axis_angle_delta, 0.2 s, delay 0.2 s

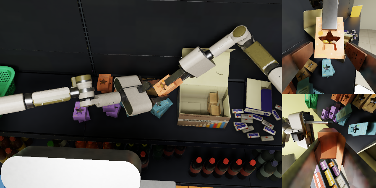R 566 -161 243, -28 74 -61, 37 -50 -78, 28. L 550 -124 220, 48 -80 -37, -88 -47 -12, 71. Camera -61 -82 1083, 56 3 -83, 5 -100 0

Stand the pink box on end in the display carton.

right position: 0.3 -0.8 0.7; rotation: -0.98 0.20 0.05 0.3; gripper: 2.6
left position: -0.5 0.5 0.9; rotation: 0.40 -0.82 -0.41 0.1; gripper: 7.0
